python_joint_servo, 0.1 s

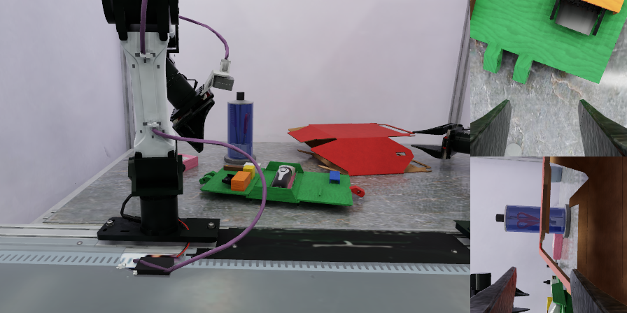R joints -25 138 62 75 -71 89, 463 -329 81, 69 73 0, 1 0 -100, 36. L joints 10 71 52 -67 39 94, 215 263 122, 16 -61 -78, -99 -11 -11, 45. Camera -551 157 300, 96 4 -26, 4 -100 0
right.servo_j([-0.441, 2.412, 1.091, 1.314, -1.241, 1.551])
right.gripper.move(0.036)
left.servo_j([0.173, 1.243, 0.910, -1.167, 0.682, 1.645])
left.gripper.move(0.045)

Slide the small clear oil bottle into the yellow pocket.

left.servo_j([0.379, 1.218, 0.893, -1.229, 0.811, 1.715])
left.gripper.move(0.044)
